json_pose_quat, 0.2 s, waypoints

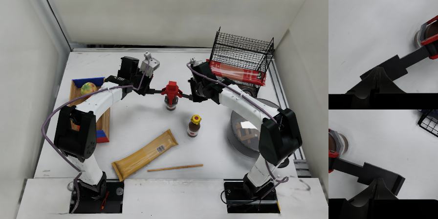R 377 -98 123, 58 15 -80, 23 -97 -2, 0. L 424 115 123, 56 -48 -67, -65 -76 0, 0. Camera -155 46 951, 49 -1 -87, 0 -100 1
{"right": {"position": [0.377, -0.098, 0.123], "rotation": [0.045, -0.942, -0.108, -0.315], "gripper": 0.000}, "left": {"position": [0.424, 0.115, 0.123], "rotation": [0.140, 0.857, -0.319, 0.379], "gripper": 0.000}}

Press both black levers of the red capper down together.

{"right": {"position": [0.374, -0.103, 0.108], "rotation": [0.040, -0.946, -0.118, -0.300]}, "left": {"position": [0.412, 0.118, 0.105], "rotation": [0.134, 0.867, -0.318, 0.359]}}
